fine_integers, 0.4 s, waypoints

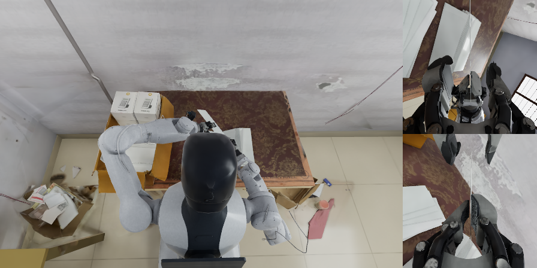R 427 -131 215, 85 53 0, 36 -57 74, 1. L 469 -67 246, 39 -63 -67, 36 -57 74, 46. Camera -110 22 1267, 47 -3 -88, -2 -100 2
42720,-13081,21510,16033,13458,20756,144,46861,-6681,24582,22344,6425,2867,4614

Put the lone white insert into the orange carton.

42721,-13082,21514,16050,13442,20754,0,47522,-7732,23440,22349,6403,2894,4564
